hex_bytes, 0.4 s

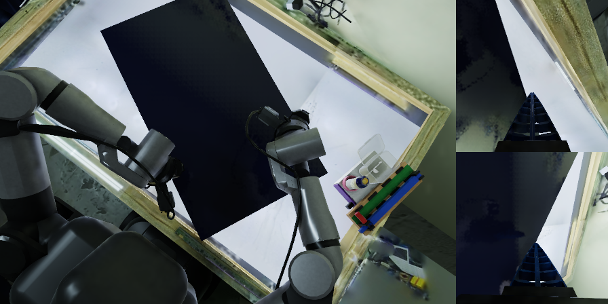R 238 865 271, 22 85 48, 45 -53 72, 0. L -161 906 119, 0 100 0, -96 0 -27, 0. Camera 927, 4 98 20, 100 -4 0

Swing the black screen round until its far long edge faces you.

800800800800800800FFF8C371180383D83D8C2FFF
